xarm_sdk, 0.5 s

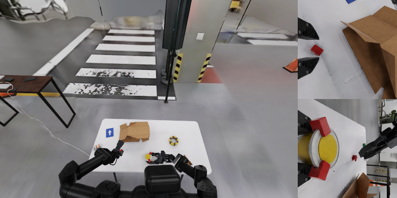R 384 61 19, 8 94 -32, 100 -9 0, 58. L 437 336 56, 54 -2 -84, -35 -91 -21, 39. Camera -52 58 1299, 70 1 -71, 3 -100 2
right.set_servo_cartesian([384.3, 60.7, 19.1, 179.5, -71.4, 85.4])
right.set_gripper_position(455)
left.set_servo_cartesian([437.2, 335.7, 56.2, -166.2, -29.9, -28.2])
left.set_gripper_position(305)

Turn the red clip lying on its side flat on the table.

right.set_servo_cartesian([381.9, 65.7, 19.0, 179.1, -72.0, 86.1])
right.set_gripper_position(352)
left.set_servo_cartesian([444.7, 342.6, 59.0, -171.2, -17.8, -42.6])
left.set_gripper_position(312)
